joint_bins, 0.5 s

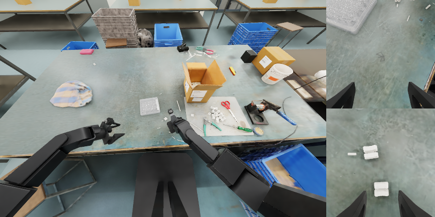R joints -3 12 42 -91 -12 -14 56, 448 -39 29, 43 22 -87, 46 -89 0, 39. L joints -17 -48 -8 99 29 -41 -23, 380 274 111, 40 -58 -71, -82 -57 1, 66. Torso joints 0. Base. Camera 218 23 637, 50 0 -86, -1 -100 0

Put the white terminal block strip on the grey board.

128 127 128 137 128 130 119 105 128 128 128 128 128 128 128 172 128 128 128 128
